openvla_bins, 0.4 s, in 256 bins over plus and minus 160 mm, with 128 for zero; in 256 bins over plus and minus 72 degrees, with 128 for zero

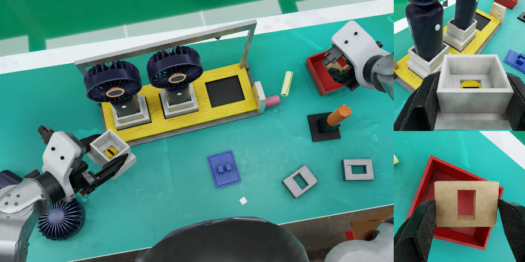R 283 -136 723, -15 -33 93, 73 -67 -12, 55. L -141 27 621, 64 -48 60, 74 60 -31, 49. Camera 731, 0 -25 -97

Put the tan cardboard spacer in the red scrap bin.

129 130 137 128 128 128 45 128 128 128 128 128 128 25
